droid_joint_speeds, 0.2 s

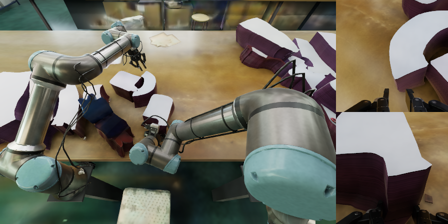R joints 158 -57 111 -148 -134 -95, 264 39 23, 66 -23 -72, -32 -95 1, 48. L joints 70 -32 39 -88 -123 -54, 760 182 114, -31 -47 -83, -63 75 -19, 31. Camera -112 -2 762, 58 0 -81, 0 -100 0

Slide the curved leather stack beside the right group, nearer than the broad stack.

[-0.09, -0.03, 0.08, -0.08, 0.00, -0.05, 0.91, 0.00, 0.03, 0.06, -0.07, 0.01, -0.01, 0.65]
